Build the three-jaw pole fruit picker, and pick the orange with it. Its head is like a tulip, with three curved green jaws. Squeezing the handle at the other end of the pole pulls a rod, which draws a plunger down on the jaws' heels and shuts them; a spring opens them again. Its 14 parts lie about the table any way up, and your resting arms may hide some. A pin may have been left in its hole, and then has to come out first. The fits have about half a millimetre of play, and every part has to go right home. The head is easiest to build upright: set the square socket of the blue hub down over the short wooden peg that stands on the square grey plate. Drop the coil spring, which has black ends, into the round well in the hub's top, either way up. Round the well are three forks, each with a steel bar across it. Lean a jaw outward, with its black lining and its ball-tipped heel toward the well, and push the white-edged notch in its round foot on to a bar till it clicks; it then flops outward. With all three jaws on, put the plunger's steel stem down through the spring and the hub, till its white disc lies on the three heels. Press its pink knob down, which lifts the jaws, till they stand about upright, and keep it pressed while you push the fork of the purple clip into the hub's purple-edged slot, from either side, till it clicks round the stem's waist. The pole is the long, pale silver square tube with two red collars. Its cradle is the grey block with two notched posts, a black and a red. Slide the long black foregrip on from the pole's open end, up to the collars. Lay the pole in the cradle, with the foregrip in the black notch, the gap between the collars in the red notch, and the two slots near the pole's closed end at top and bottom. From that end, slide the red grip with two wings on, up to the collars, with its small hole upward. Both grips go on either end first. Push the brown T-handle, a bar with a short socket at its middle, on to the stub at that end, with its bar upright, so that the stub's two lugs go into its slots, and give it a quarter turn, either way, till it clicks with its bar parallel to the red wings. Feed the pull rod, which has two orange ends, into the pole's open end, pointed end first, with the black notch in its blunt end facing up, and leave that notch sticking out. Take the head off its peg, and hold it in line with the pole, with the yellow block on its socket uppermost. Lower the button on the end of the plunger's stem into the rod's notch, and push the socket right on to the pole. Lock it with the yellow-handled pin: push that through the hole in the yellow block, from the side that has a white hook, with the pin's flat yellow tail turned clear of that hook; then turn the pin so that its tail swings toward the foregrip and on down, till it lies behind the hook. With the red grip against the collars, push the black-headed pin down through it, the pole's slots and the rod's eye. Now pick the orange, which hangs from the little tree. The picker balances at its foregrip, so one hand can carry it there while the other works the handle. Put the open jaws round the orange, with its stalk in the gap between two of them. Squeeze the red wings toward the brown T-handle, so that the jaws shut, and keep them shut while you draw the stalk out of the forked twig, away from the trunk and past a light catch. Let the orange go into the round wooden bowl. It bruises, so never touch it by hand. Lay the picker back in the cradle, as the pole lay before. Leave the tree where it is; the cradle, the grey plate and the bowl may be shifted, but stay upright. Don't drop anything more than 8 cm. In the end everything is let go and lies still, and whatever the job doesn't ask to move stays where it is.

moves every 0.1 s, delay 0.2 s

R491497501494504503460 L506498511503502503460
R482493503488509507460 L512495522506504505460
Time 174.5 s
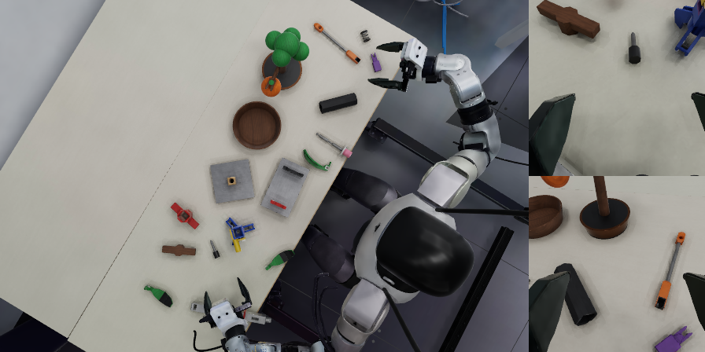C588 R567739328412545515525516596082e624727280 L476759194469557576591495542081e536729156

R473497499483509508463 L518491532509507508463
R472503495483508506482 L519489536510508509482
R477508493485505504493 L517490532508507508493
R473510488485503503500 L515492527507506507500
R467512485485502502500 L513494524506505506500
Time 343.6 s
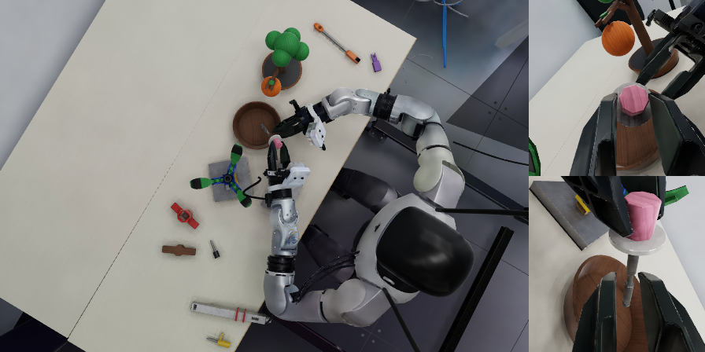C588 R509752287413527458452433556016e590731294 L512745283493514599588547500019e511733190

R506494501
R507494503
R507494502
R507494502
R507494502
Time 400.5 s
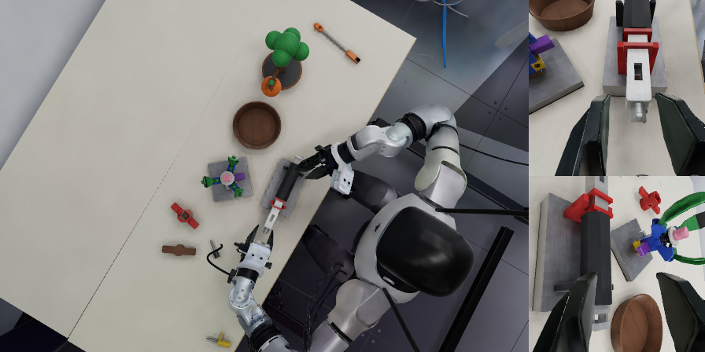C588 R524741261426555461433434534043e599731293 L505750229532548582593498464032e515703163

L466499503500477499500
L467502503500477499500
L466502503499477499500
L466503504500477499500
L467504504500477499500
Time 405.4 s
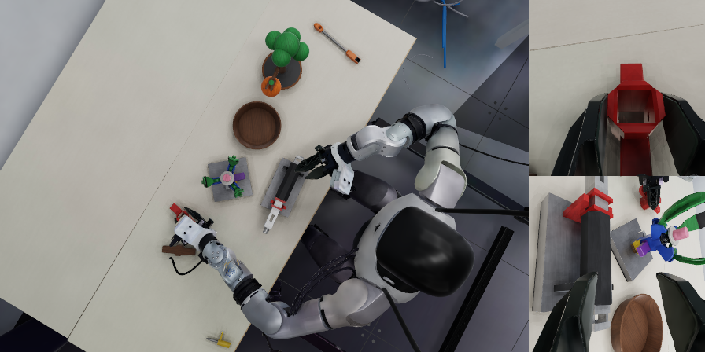C588 R524741261426555461433434534043e599731293 L447766240434550557565499576032e506721183

L500500501500500500488
hold
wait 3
R500503493494496501527
R500507486488492501527
R499508484485491502515
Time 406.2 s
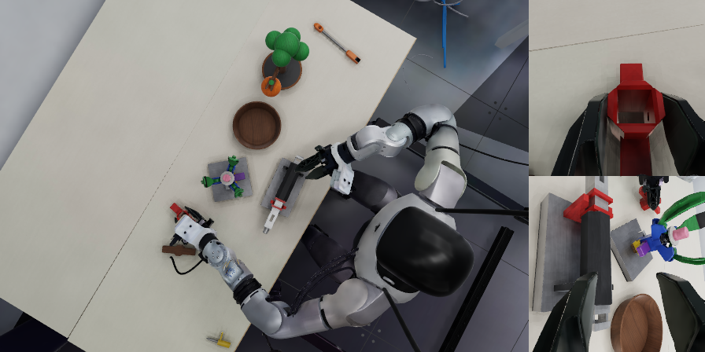C588 R524741261426555461433434534048e599731293 L447766241434550557565499576032e506721183

R499506486487492502500
R500505488489493502500
R501503491493495501500
R501503492493496500500
R500503492493495500500
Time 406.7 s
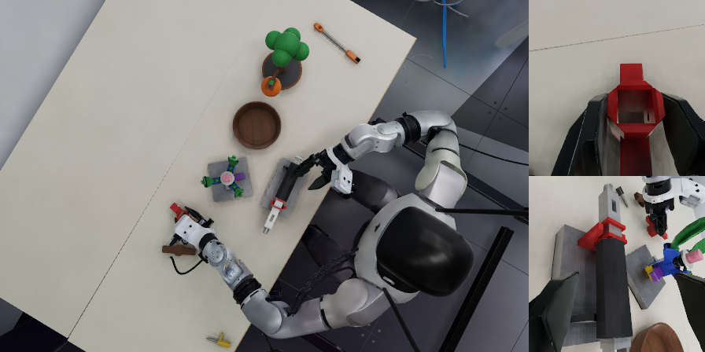C588 R524744256430545444430438537069e601734290 L447766241434550557565499576032e506721183

R500504491492495500500
R501504491492495501500
R501503491492495501500
R501502494494497500500
R501500496497498500500
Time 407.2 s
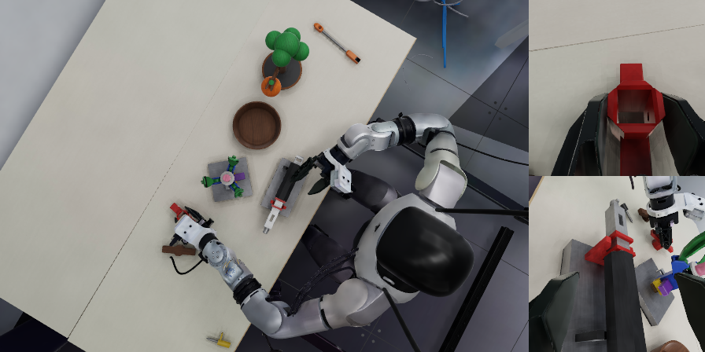C588 R524746253433539436429441538069e600736289 L447766241434550557565499576032e506721183

R501499497
R500499497
R500500498
R500500498
hold
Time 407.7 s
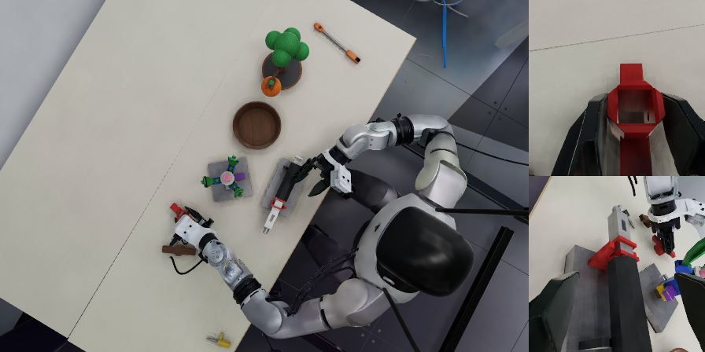C588 R524746252435537434428442538069e600737288 L447766241434550557565499576032e506721183

hold
Le507513498
Le513527499
L499499498e518534502
L497498495e519534509
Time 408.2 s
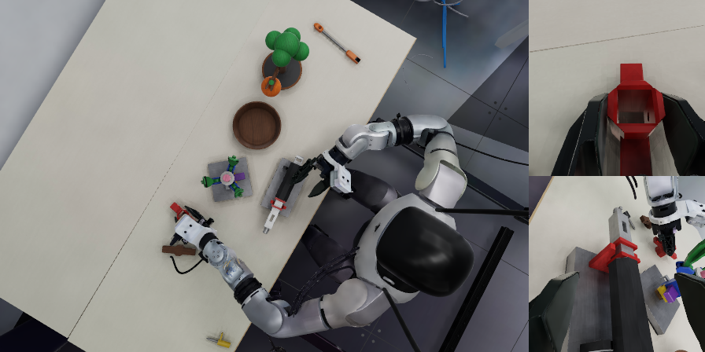C588 R524746252435537433428442539069e600737288 L447766241434549557565498576032e507723184

L497501491e520534514
L497504488498497500490e521533521
L500511485496497498490e518526518
L501514484496496497490
L502514486497496496490
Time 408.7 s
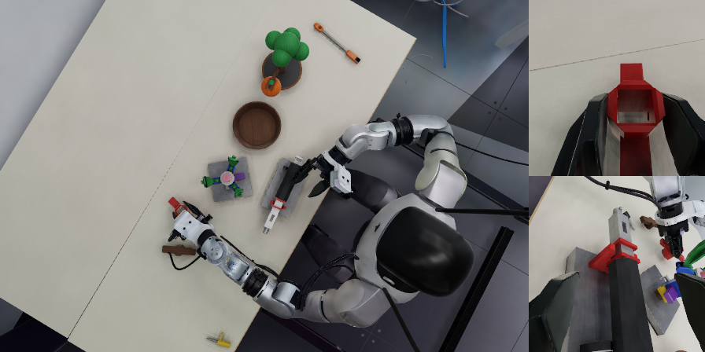C588 R524746252435536433428442539069e600737288 L446763244435546560568499574032e513735188

L506513495500498496490
L505509499500499497490
L502504498
L500502497
hold
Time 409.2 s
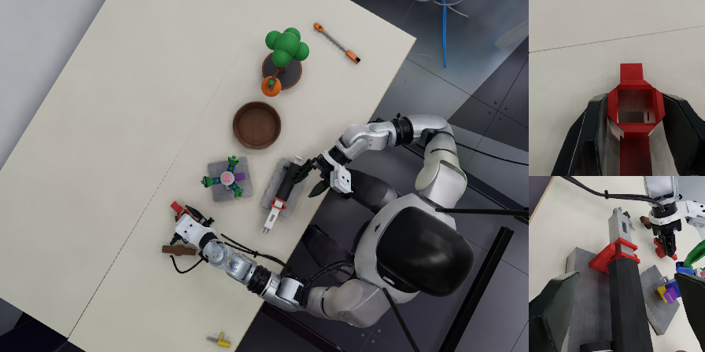C588 R524746252435536433428442539069e600737288 L447766241435549558566498575032e516738190

hold
hold
hold
hold
L503489499
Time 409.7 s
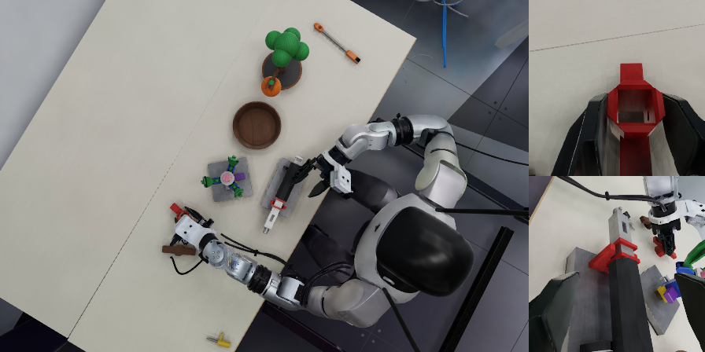C588 R524746252435536433428442539069e600737288 L447766241434549557565499576032e516739190

L506477498
L518480491
L528488485
L531494484501500499490
L531490485
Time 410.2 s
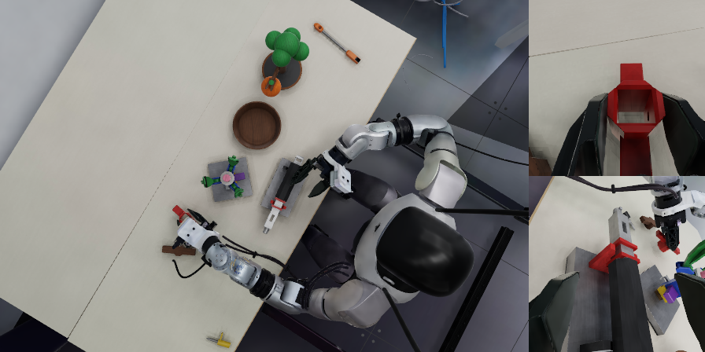C588 R524746252435536433428442539069e600737288 L451762238435550556565500576032e518740187

L533493484
L532495484502499501490
L533495485
L533495483
L533495484
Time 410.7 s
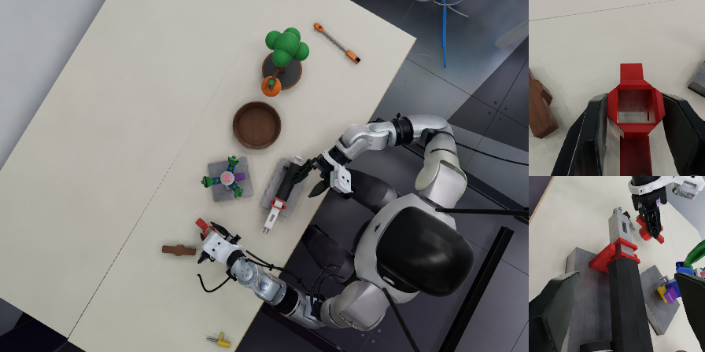C588 R524746252435536433428442539069e600737288 L466761230435551556565499576032e530744177

L531496485501499500490
L528497486
L524498487
L519498490
L514498494
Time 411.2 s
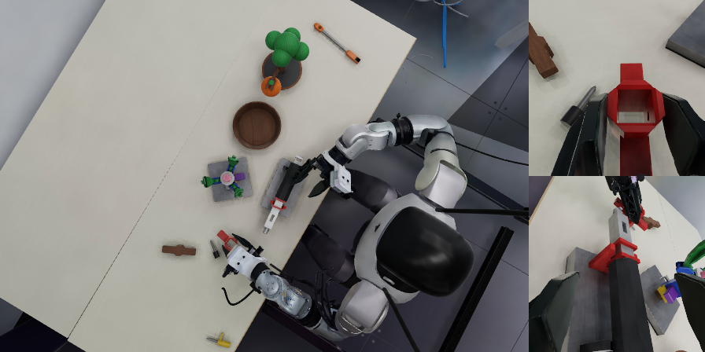C588 R524746252435536433428442539069e600737288 L480761223434551556564498577032e543745170

L510503496
L508507496
L507509496
L507511497
L507511497
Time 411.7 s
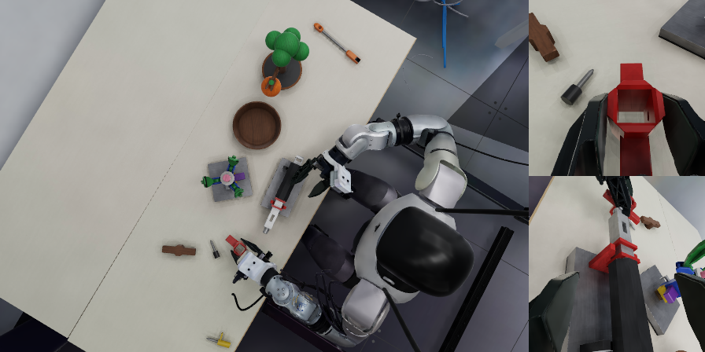C588 R524746252435536433428442539069e600737288 L485761220433549556564498577032e550744167

L507511496
L506511496
L505508497
L503506498
L503505499
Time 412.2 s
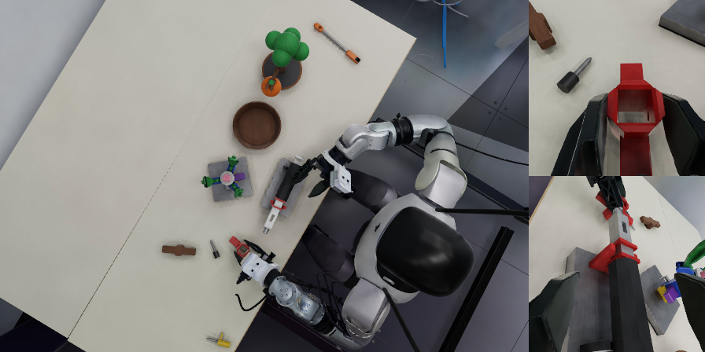C588 R524746252435536433428442539069e600737288 L486763219433549556563498577032e553743166

L503505498
L503505498
L503505498
L502504499
L501502500
hold
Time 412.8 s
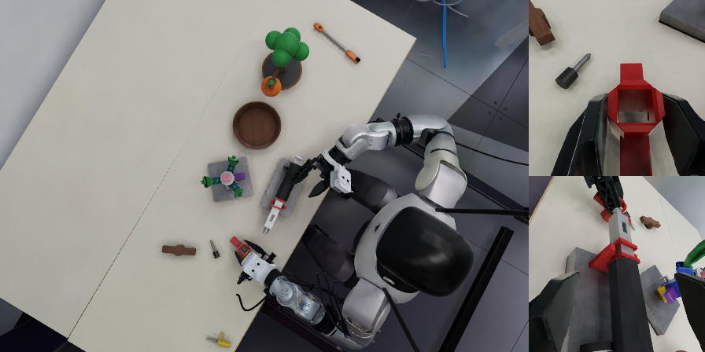C588 R524746252435536433428442539069e600737288 L487764219433549556563498577032e554743166

L501502500
L501504500
L500505499
L500504500
L500504500
L500504500
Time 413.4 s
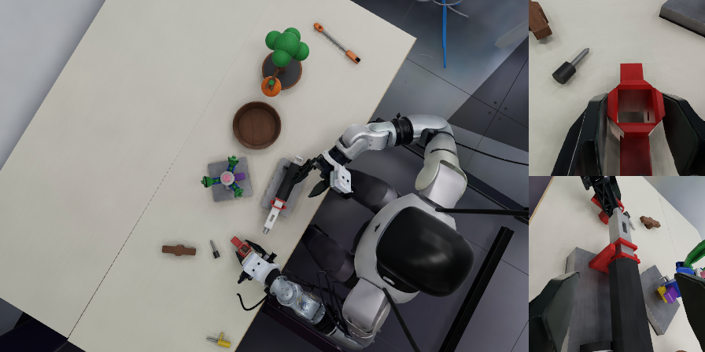C588 R524746252435536433428442539069e600737288 L487766219434550556563498577032e554743166

L500505500
L501506500
L501506499
L500500500500500500490
hold
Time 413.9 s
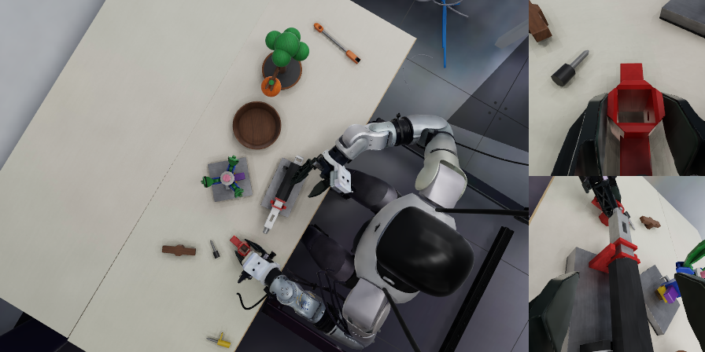C588 R524746252435536433428442539069e600737288 L487766219433548556563498577032e555743167

hold
hold
L500501500500500500514
L500501500500500500509
L500500500500500500506
hold
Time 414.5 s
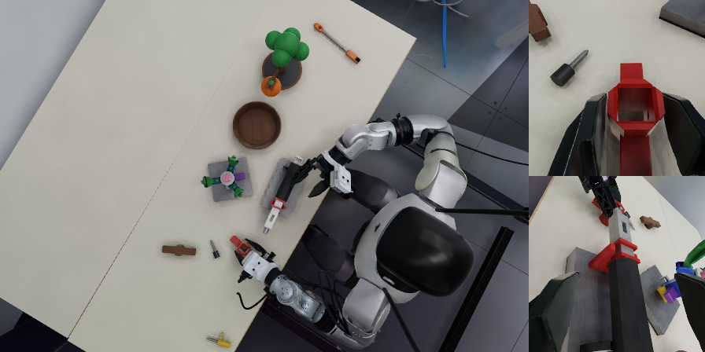C588 R524746252435536433428442539069e600737288 L487766219433548556563498577041e555743166

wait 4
L507494494
L513490489
L511489490
L510487491499500499500
L513486489498500498500
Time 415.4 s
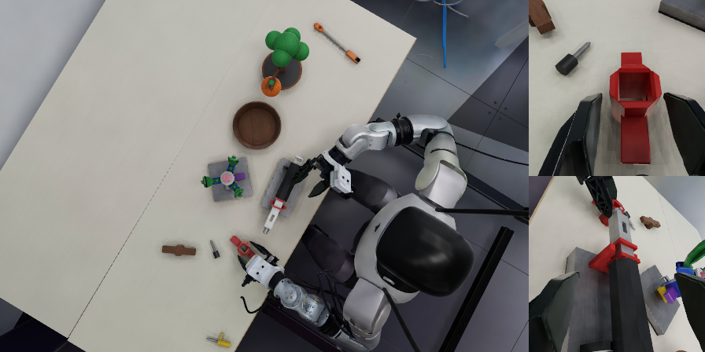C588 R524746252435536433428442539069e600737288 L490765216433549556563498577041e557742165

L508491492493500493500
L500495498491500490500
L496500502489499487500
L499506500488498485500
L501507498490499488500e466504509
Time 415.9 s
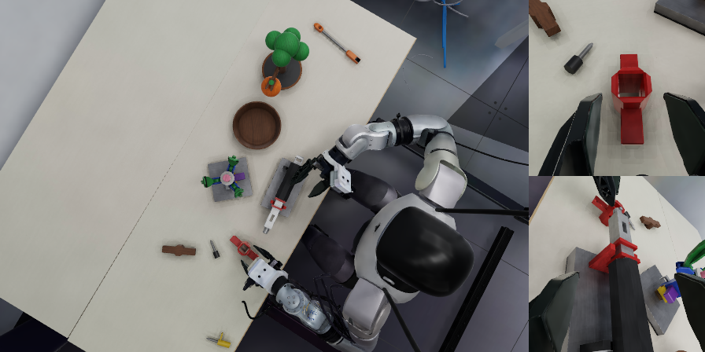C588 R524746252435536433428442539069e600737288 L491760215437557553564499577041e554741163

L503507495493500492500e483498500
L503506496497500495500
L500503498
L498501498
L498501498
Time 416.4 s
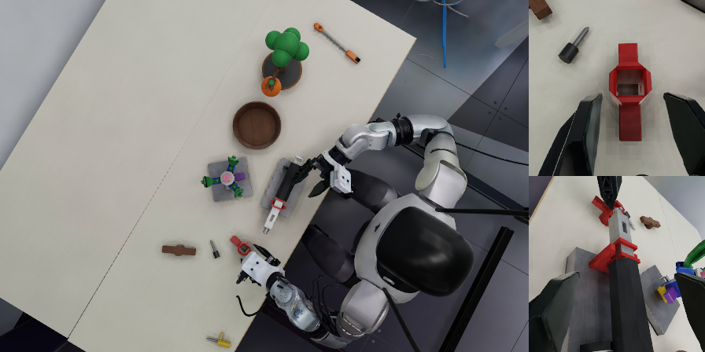C588 R524746252435536433428442539069e600737288 L492762215444569547564500577041e543743167

L499500499
hold
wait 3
L496504503
L493507506
L492509507
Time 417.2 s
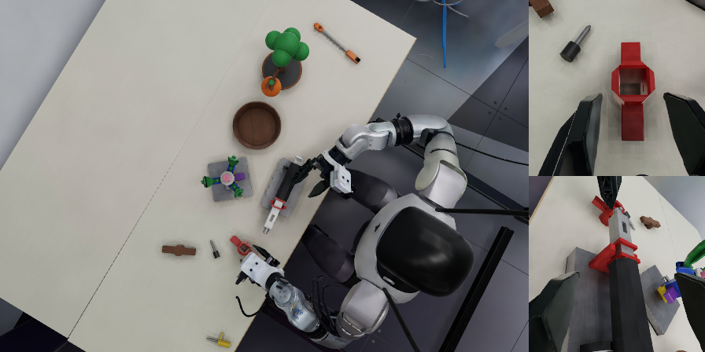C588 R524746252435536433428442539069e600737288 L491762215444569546564499577041e543743167

L494507504
L495506504e493495495
L495505505e493494495
L497506507500500499500
L497507506
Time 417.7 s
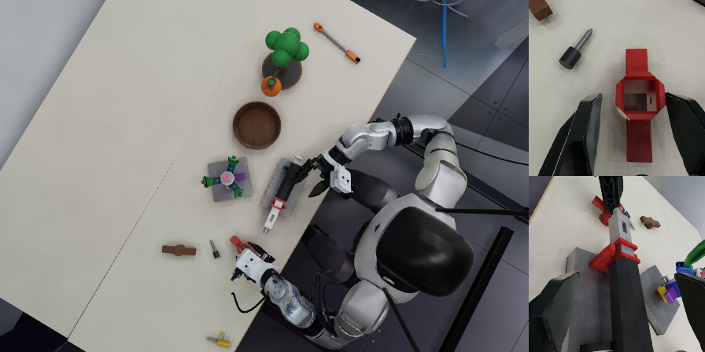C588 R524746252435536433428442539069e600737288 L488765217444569545563501578041e541742167

L496506506
L497505504
L497502502e496497498
Le497497497
L500500502500501500478
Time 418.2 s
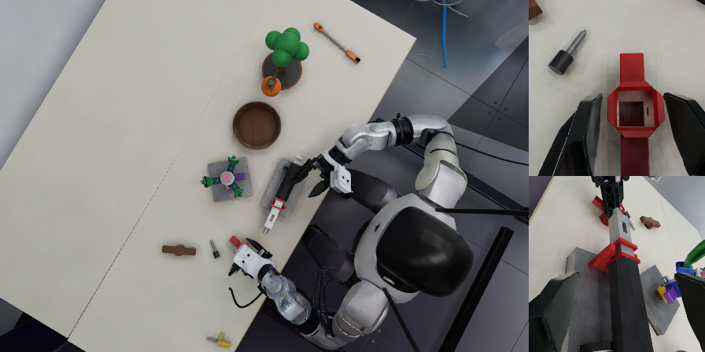C588 R524746252435536433428442539069e600737288 L486767219445570545563500578041e539742167

L501500502501501499478
L501500501500501500488
L501501501500500500488
L501501501500500500488
L501501500
hold
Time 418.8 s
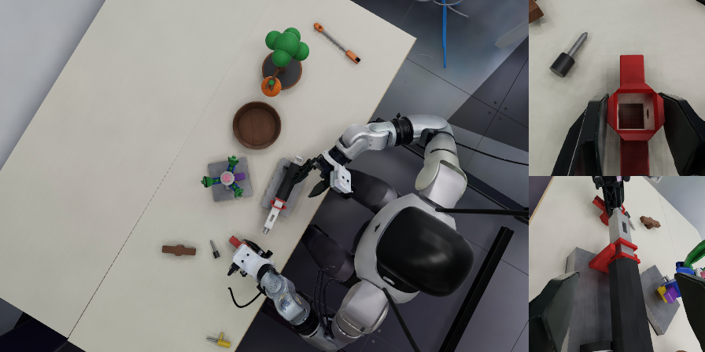C588 R524746252435536433428442539069e600737288 L486767219444570545563500578032e539741166

hold
hold
L502487499500500499490
L504473499501500498490
L508466497509499495490
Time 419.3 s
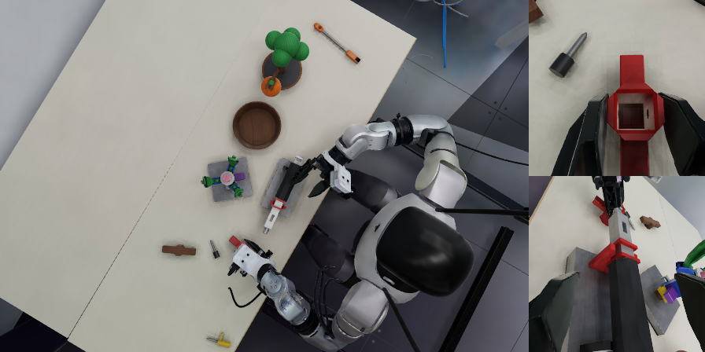C588 R524746252435536433428442539069e600737288 L486767219445570545563500578032e539741166

L514470494515498491490e500498498
L515477492518497489490e508492485
L514478496520497489490
L510479499522496489490
L508480499522496489490
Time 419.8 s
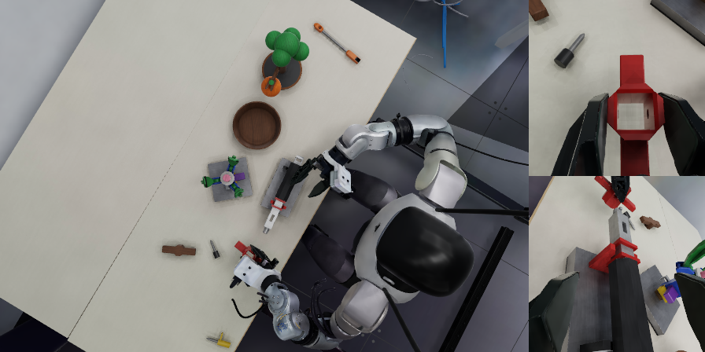C588 R524746252435536433428442539069e600737288 L491756216451569554560482578032e538741166

L506482499521496489490e514486482
L506483500521496489490e515485481
L504484501521496490490
L503485503523496490490
L502487500522495490490
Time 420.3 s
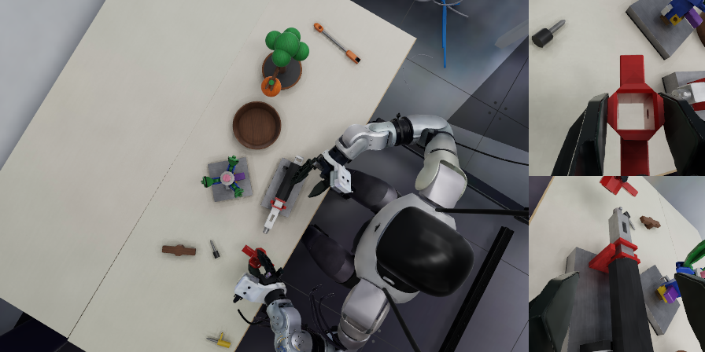C588 R524746252435536433428442539069e600737288 L496750215460560570550450571032e544736159

L502490499521496489490e513492491
L501491500521496489490e511490491
L500493501520496489490
L499493503522495489490
L499496502521496488490
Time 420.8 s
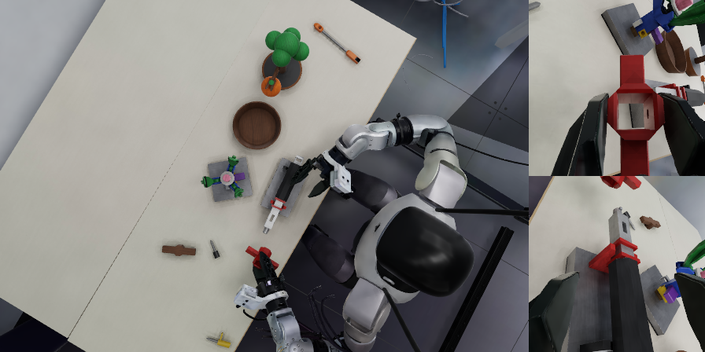C588 R524746252435536433428442539069e600737288 L497746215465543583535424555032e549735157

L498498502521496488490
L497500502521496488490
L497502502521496488490
L496503503520496488490
L495507504520496488490
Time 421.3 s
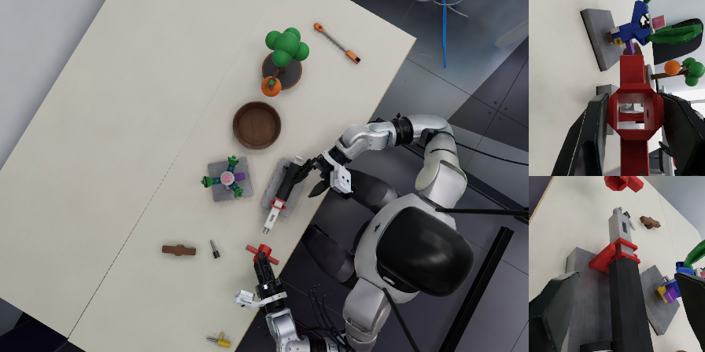C588 R524746252435536433428442539069e600737288 L496745215466523591517406530032e551737159

L494509505519496488490
L495507503512498492490
L498506503507499495490
L499505504505499498490
L499505505504499498490
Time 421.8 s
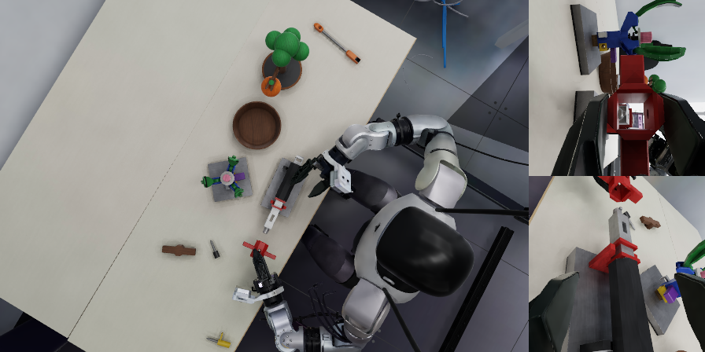C588 R524746252435536433428442539069e600737288 L494749216464506593501400507032e550741164

L500505505504499498490
L500504505504499498490e501508511
L499504505504499499490e500509512
L498502502
hold
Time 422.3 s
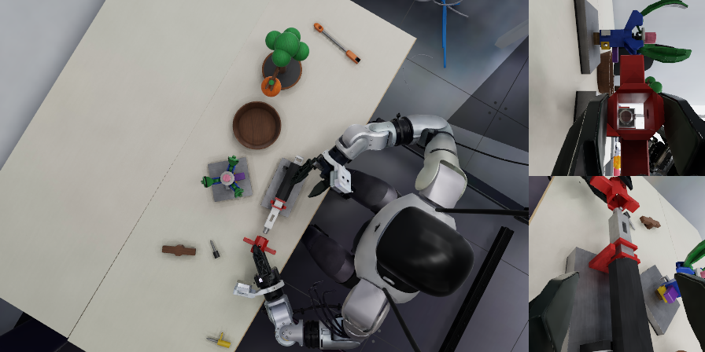C588 R524746252435536433428442539069e600737288 L494751219463502593497400501032e550744167

L499498499
L499497500
L499497500
L499497500
L499497500
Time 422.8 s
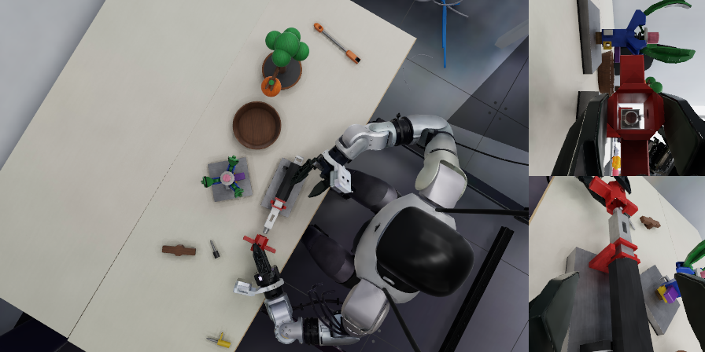C588 R524746252435536433428442539069e600737288 L494753219463502593497400501032e550745168

L499497500
L499498500
hold
hold
hold
hold
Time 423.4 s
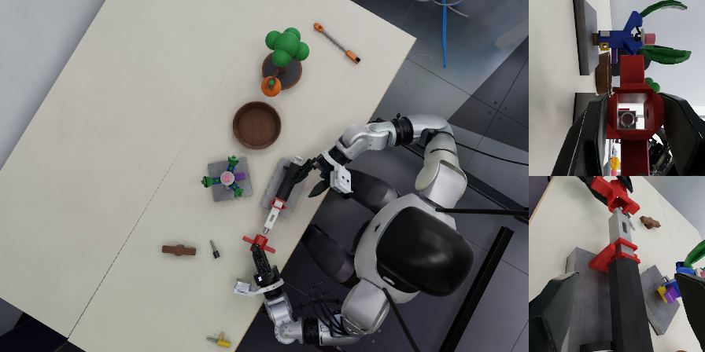C588 R524746252435536433428442539069e600737288 L494752219463500593497400499032e550745169

L502500502
L504500504499500502490
L504501505
L504502504
L503503504
L504503506
L505503508
L505503508
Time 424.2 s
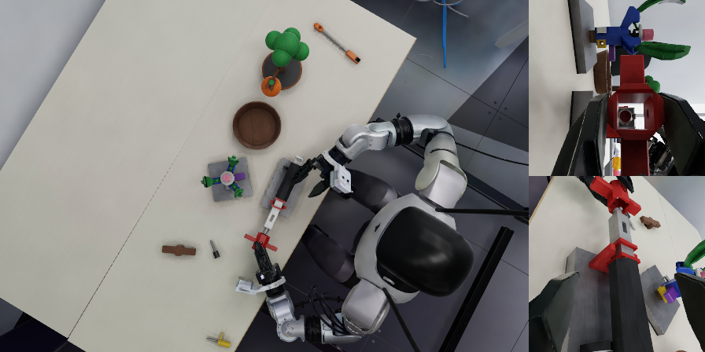C588 R524746252435536433428442539069e600737288 L495751221463500593499400500032e552745169

L505502508
L506501509
L506501509
L505500510
L505501510e503505510
